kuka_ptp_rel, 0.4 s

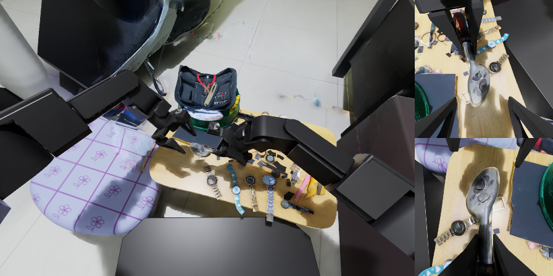R joints -25 23 48 -90 -34 36 57, 470 -11 114, 11 56 -82, 98 -18 0, 18. L joints 48 -29 -61 70 9 -79 2, 490 87 141, -32 -64 -70, -90 45 0, 65. Torso joints 249. Base. Camera 218 27 626, 51 0 -86, -1 -100 0

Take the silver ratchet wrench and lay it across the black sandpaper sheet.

R: PTP_REL {A1 -0.06, A2 -0.06, A3 0.00, A4 0.12, A5 -0.06, A6 0.00, A7 0.02}
R: GRIP(0.0)
L: PTP_REL {A1 0.14, A2 0.31, A3 -1.01, A4 -1.13, A5 -4.21, A6 1.02, A7 3.60}
L: GRIP(66.0)
